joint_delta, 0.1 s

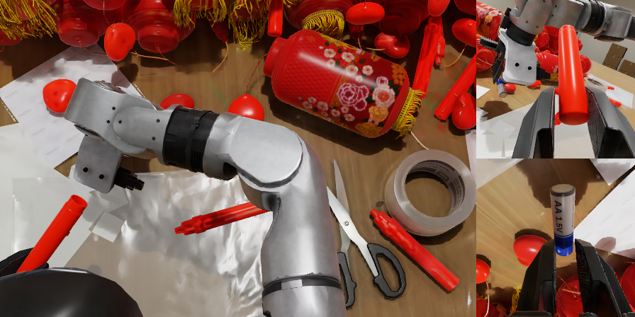R joints -90 -23 78 21 -21 11 77, 345 -11 51, 30 -7 -95, 54 84 10, 14. L joints 33 45 10 -35 -61 -1 -54, 166 103 149, 49 -86 15, -84 -43 33, 20. Camera 42 -97 751, 31 -5 -95, -18 -98 -1

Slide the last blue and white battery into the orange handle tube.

R468414522332490610490486 L500500500500500500500480
